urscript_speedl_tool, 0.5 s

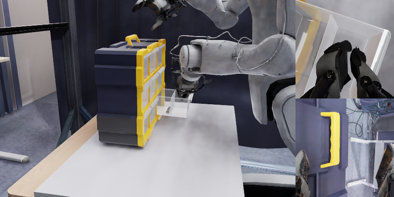R -18 32 1070, -66 54 -52, -69 -71 14, 91. L 143 333 1148, -8 73 67, 99 1 11, 0. Camera 429, 0 29 96, 100 0 0

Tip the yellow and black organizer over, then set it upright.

speedl(in_tool([0.000, 0.000, 0.000, 0.00, 0.00, 0.00]), a=5) # right
rq_move(64) # right
speedl(in_tool([0.047, -0.031, -0.123, 0.08, 0.08, -0.01]), a=5) # left
rq_move(255) # left
